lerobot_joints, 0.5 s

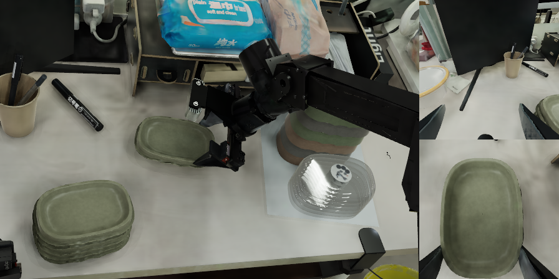R joints 21 127 99 -40 -25 -50, 445 -51 46, 13 51 -85, 97 -25 1, 81. L joints 1 2 1 -5 -6 2, 244 329 142, 98 13 -13, 12 -99 -4, 88. Camera -105 192 772, 59 -27 -76, -17 -96 21
{"right_j1.pos": 20.7, "right_j2.pos": 126.5, "right_j3.pos": 98.7, "right_j4.pos": -40.2, "right_j5.pos": -25.0, "right_j6.pos": -49.9, "right_grip.pos": 92, "left_j1.pos": 0.7, "left_j2.pos": 1.5, "left_j3.pos": 0.9, "left_j4.pos": -4.8, "left_j5.pos": -6.2, "left_j6.pos": 2.3, "left_grip.pos": 100}

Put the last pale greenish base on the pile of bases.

{"right_j1.pos": 29.3, "right_j2.pos": 122.1, "right_j3.pos": 104.6, "right_j4.pos": -50.7, "right_j5.pos": -24.5, "right_j6.pos": -50.1, "right_grip.pos": 84, "left_j1.pos": 0.7, "left_j2.pos": 1.5, "left_j3.pos": 0.9, "left_j4.pos": -4.8, "left_j5.pos": -6.2, "left_j6.pos": 2.3, "left_grip.pos": 100}
